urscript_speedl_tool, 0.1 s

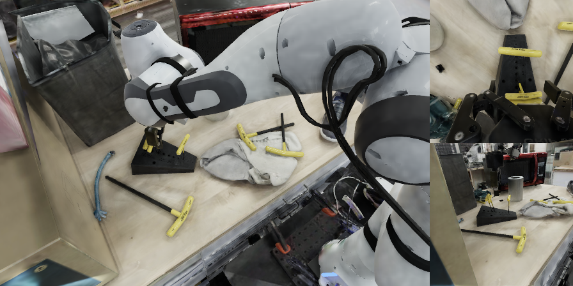R -146 631 449, 0 100 -2, -26 -2 -97, 88. Camera 760, 0 83 56, 100 0 0

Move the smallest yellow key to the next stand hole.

speedl(in_tool([0.065, -0.013, 0.000, -0.08, -0.08, 0.11]), a=5)
rq_move(0)
